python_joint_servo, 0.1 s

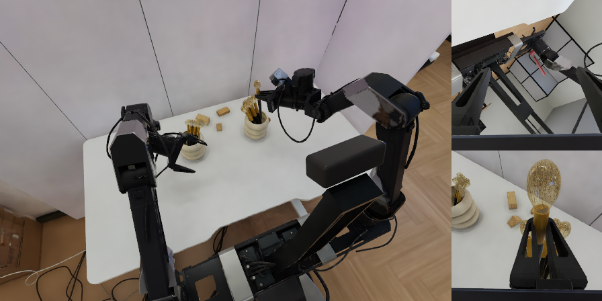R joints 16 119 -57 -40 17 -10, 484 -150 241, 79 51 -33, 56 -83 6, 13. L joints -9 145 -122 89 -56 -15, 344 138 189, -34 -78 -53, 45 -63 64, 97. Camera -44 193 802, 51 -21 -83, -37 -93 0
right.servo_j([0.271, 2.068, -0.991, -0.701, 0.293, -0.166])
right.gripper.move(0.013)
left.servo_j([-0.154, 2.530, -2.134, 1.556, -0.971, -0.268])
left.gripper.move(0.097)

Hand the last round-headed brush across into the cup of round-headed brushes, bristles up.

right.servo_j([0.267, 2.074, -1.009, -0.689, 0.291, -0.165])
right.gripper.move(0.000)
left.servo_j([-0.150, 2.529, -2.127, 1.555, -0.978, -0.261])
left.gripper.move(0.098)
